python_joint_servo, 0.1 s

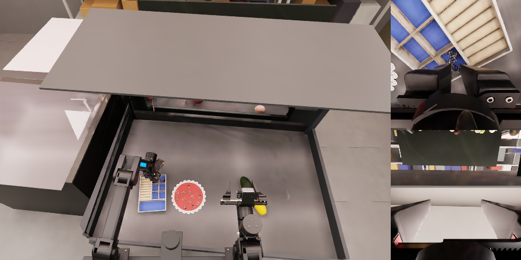R joints 0 3 2 -1 2 0, 246 -252 490, 100 -3 -6, 2 100 -2, 84. L joints -10 168 103 -15 2 21, 460 163 36, 14 -8 -99, 50 86 0, 16. Camera -93 -47 1344, 57 -2 -82, -1 -100 2
right.servo_j([-0.004, 0.057, 0.029, -0.017, 0.031, 0.001])
right.gripper.move(0.084)
left.servo_j([-0.171, 2.933, 1.805, -0.266, 0.039, 0.368])
left.gripper.move(0.016)

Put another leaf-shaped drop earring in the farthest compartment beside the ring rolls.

left.servo_j([-0.170, 2.937, 1.805, -0.271, 0.046, 0.372])
left.gripper.move(0.001)
